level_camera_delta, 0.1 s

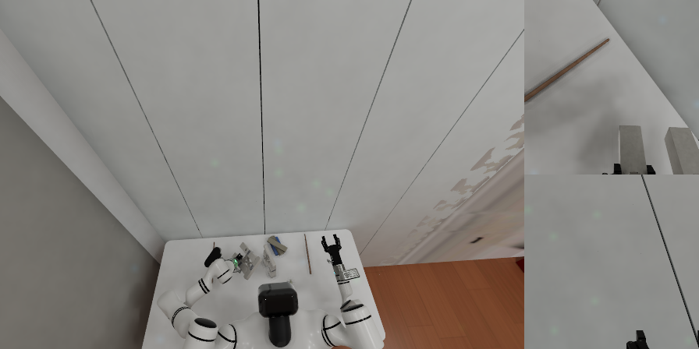R 327 1150 559, -19 -28 94, 95 21 25, 62. L -154 1238 475, 10 90 43, 61 -39 68, 30. Camera 1355, -2 75 66, 100 2 0

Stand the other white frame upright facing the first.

L496496485493488487470
